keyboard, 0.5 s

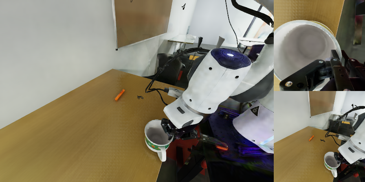R 153 401 234, -9 99 8, 93 12 -34, 6. Camera 480, 1 59 81, 100 -3 0

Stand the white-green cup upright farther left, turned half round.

> r2 w1 z34
